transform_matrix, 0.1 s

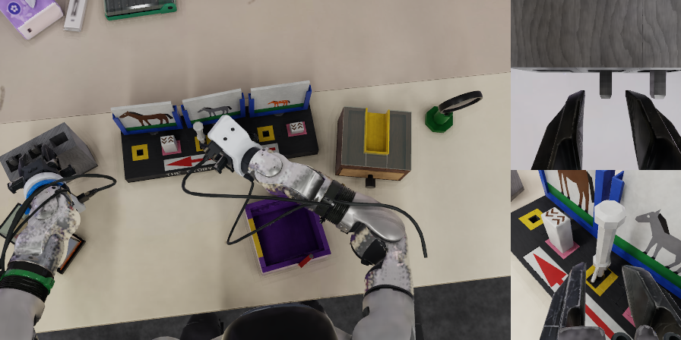R 390 66 78, 59 64 -49, 74 -67 1, 27. L 370 351 149, 78 37 -50, -43 90 -2, 30. Camera 70 17 958, 28 -3 -96, -11 -99 0
right matrix: 0.317 0.742 0.591 0.390 0.369 -0.670 0.644 0.066 0.874 0.014 -0.486 0.078; gripper: 0.027
left matrix: -0.445 -0.434 0.783 0.370 -0.230 0.901 0.369 0.351 -0.866 -0.016 -0.500 0.149; gripper: 0.030

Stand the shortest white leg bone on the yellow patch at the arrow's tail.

right matrix: 0.319 0.742 0.590 0.389 0.368 -0.671 0.644 0.066 0.873 0.012 -0.487 0.078; gripper: 0.029
left matrix: -0.447 -0.425 0.787 0.377 -0.214 0.905 0.368 0.356 -0.869 -0.004 -0.495 0.145; gripper: 0.031
